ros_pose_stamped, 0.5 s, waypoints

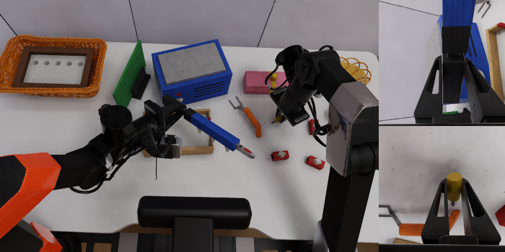R 379 -253 28, 1 0 -100, -86 -52 -1, 14. L 328 32 150, 65 -71 -27, -41 -3 -91, 22. Camera 18 8 744, 41 0 -91, 4 -100 2
right_pose: {position: {x: 0.3788, y: -0.2527, z: 0.0279}, orientation: {x: -0.871, y: 0.492, z: -0.005, w: 0.002}}
right_gripper: {position: 0.0142}
left_pose: {position: {x: 0.3280, y: 0.0316, z: 0.1503}, orientation: {x: -0.405, y: 0.685, z: -0.593, w: 0.126}}
left_gripper: {position: 0.0218}

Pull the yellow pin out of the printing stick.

right_pose: {position: {x: 0.3800, y: -0.2545, z: 0.0142}, orientation: {x: -0.870, y: 0.494, z: -0.004, w: 0.003}}
right_gripper: {position: 0.0000}
left_pose: {position: {x: 0.3279, y: 0.0316, z: 0.1506}, orientation: {x: -0.405, y: 0.684, z: -0.593, w: 0.126}}
left_gripper: {position: 0.0001}
